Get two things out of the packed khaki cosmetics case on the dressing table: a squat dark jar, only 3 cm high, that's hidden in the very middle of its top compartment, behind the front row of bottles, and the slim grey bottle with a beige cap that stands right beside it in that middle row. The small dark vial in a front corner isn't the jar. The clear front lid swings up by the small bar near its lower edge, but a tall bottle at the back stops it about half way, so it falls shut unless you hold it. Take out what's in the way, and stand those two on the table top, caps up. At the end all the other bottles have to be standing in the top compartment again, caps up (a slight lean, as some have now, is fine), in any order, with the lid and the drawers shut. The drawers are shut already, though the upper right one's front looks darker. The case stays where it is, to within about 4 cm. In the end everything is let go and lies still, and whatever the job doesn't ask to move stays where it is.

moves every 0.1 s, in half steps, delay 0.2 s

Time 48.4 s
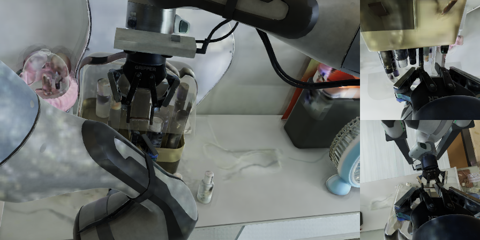C542 R503620379504592461400501494041e589554328 L493633391477494597403495477042e442545288

R500496508
R500496508
R500496508 L499496498
R500496508 L499494498
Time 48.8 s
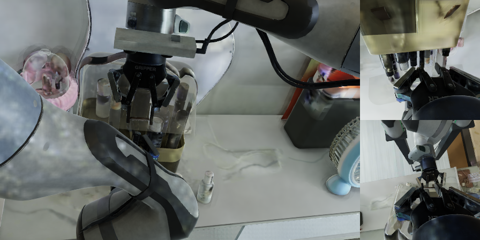C542 R503620379504592461400501494041e589554328 L493635392477495597403495477042e442546289

R500496508 L499494498
R500496508 L499494498
R500496508 L499494498
R500496508 L499494498
R500496508 L499494498
R500496508 L499494498
R500496508 L495496509
R500496508 L494496521
R500496508 L487498546500502500500
R500496508 L483504568
R500496508 L483508576
R500496508 L484512574
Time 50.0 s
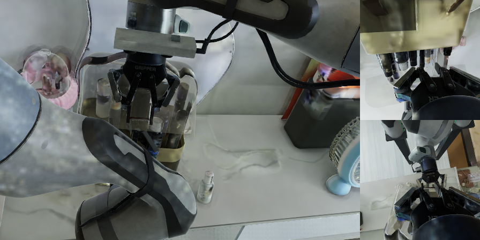C542 R503620379504592461400501494041e589554328 L492634395478494597403495478042e442546289

R500496508 L488518567
R500496508 L494524560
R500496508 L496526553
R500496508 L497526549
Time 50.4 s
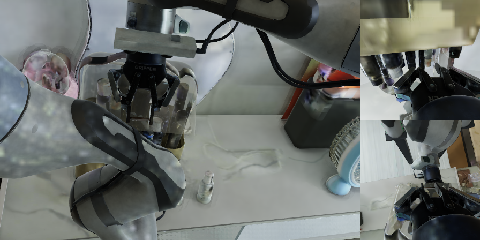C542 R503620379504592461400501494041e589554328 L489632405479493597403495478042e440548291

R500496508 L497522532
R500496508 L497518518
R500496508 L499518510
R500496508 L500518506
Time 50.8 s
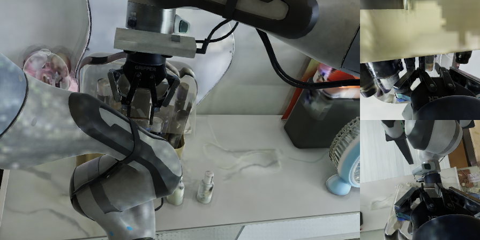C542 R503620379504592461400501494041e589554328 L488633410478493597403495478042e439550293

R500496508 L502518507
R500496508 L500518506
R500496508 L502518507
R500496508 L500518506
R500496508 L500516506499500498460
R500496508 L500512506499500498460
R500496508 L501508504499500498460
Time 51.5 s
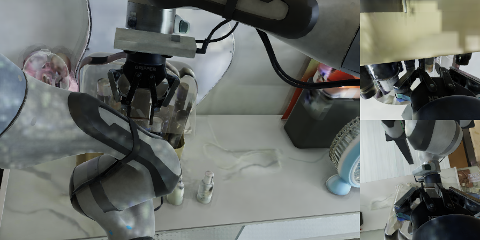C542 R503620379504592461400501494041e589554328 L488634410478494597403495478042e439550293

R500496508 L501504502499500498475
R500496508 L502504499499500498475
R500496508 L502504499498500499476
R500496508 L501504498
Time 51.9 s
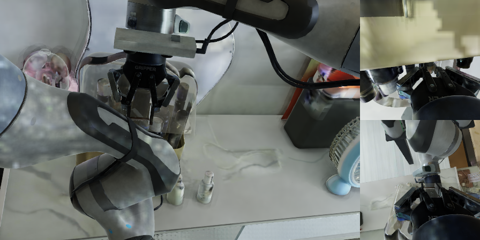C542 R503620379504592461400501494041e589554328 L488634411478494597403495478025e439551294

R500496508 L501502498
R500496508 L501502498
R500496508 L501502498
R500496508 L503498490
R500496508 L504492485
R500496508 L507482467
R500496508 L505474452
R500496508 L501466436
